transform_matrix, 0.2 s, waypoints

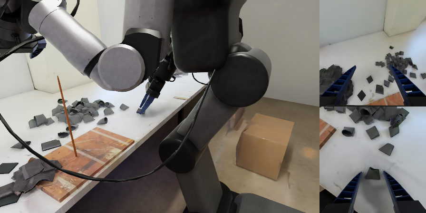R 234 -47 10, 43 28 -86, 55 -84 0, 65. L 441 311 264, 79 -23 -57, -30 -95 -3, 102. Camera -209 598 352, 44 -81 -39, -88 -48 0
right matrix: 0.719 0.547 0.428 0.234 0.469 -0.837 0.282 -0.047 0.513 -0.002 -0.859 0.010; gripper: 0.065
left matrix: 0.538 -0.297 0.789 0.441 -0.192 -0.954 -0.229 0.311 0.821 -0.028 -0.570 0.264; gripper: 0.102

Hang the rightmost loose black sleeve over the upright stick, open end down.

right matrix: 0.719 0.547 0.429 0.236 0.469 -0.837 0.283 -0.046 0.514 -0.002 -0.858 0.007; gripper: 0.064
